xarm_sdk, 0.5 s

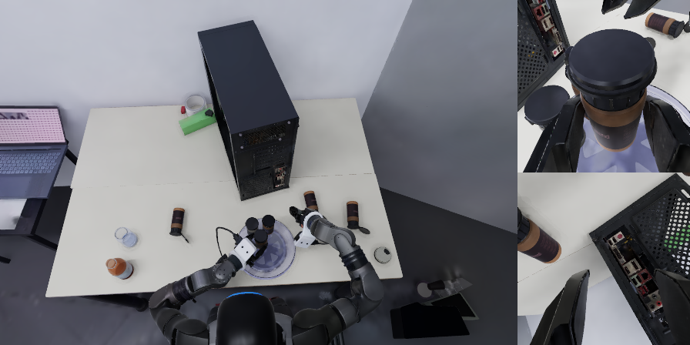R 364 -169 137, 66 30 -69, 9 88 47, 43. L 274 -38 135, 63 -70 -33, -76 -64 -10, 41. Camera -9 -25 1117, 47 -2 -88, -6 -100 -1
right.set_servo_cartesian([364.1, -168.7, 137.3, 145.8, 33.2, 153.5])
right.set_gripper_position(438)
left.set_servo_cartesian([274.0, -38.2, 135.3, -163.8, -69.8, -65.0])
left.set_gripper_position(421)

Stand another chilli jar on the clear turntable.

right.set_servo_cartesian([385.3, -242.2, 92.3, 179.8, 35.5, 184.3])
right.set_gripper_position(627)
left.set_servo_cartesian([278.6, -49.8, 74.1, -167.7, -67.5, -59.1])
left.set_gripper_position(0)
